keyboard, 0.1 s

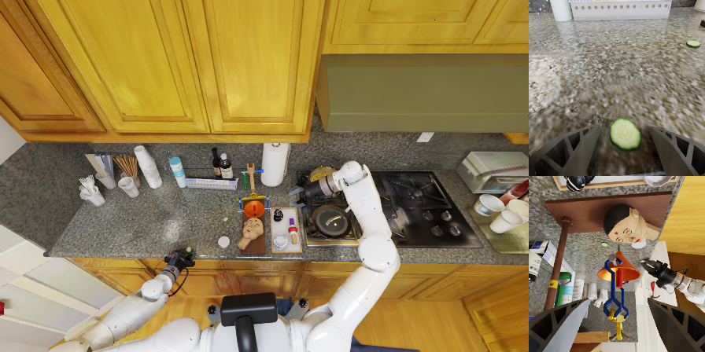R 106 824 611, -80 59 5, -7 -1 -100, 52. L -399 1104 500, 16 50 85, 98 0 -18, 44. Camera 1111, -1 74 68, 100 1 0

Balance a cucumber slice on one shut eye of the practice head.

R> x1 L> f1 x1
